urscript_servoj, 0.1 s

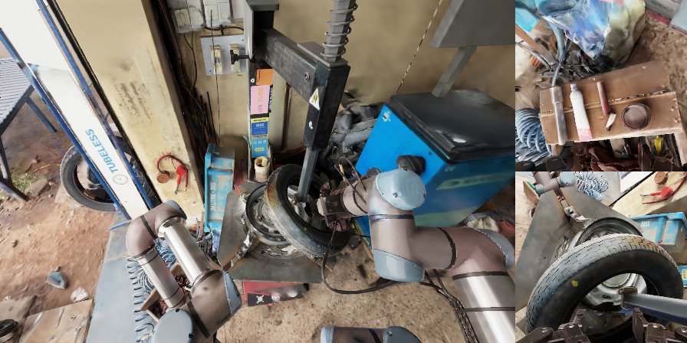R joints 91 -128 120 -109 -77 79, 327 -104 1054, 43 22 -87, 85 23 48, 52. L joints -46 -184 -125 62 88 -95, 364 456 310, 30 24 -92, -59 -71 -38, 69. Camera -72 74 1627, 69 4 -72, 6 -100 0
servoj([1.5967, -2.2338, 2.0966, -1.9005, -1.3500, 1.3754]) # right
rq_move(105) # right
servoj([-0.8115, -3.2192, -2.1827, 1.0825, 1.5350, -1.6606]) # left
rq_move(54) # left

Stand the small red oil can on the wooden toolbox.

servoj([-0.7231, -3.0933, -2.2910, 1.0607, 1.5003, -1.5808]) # left
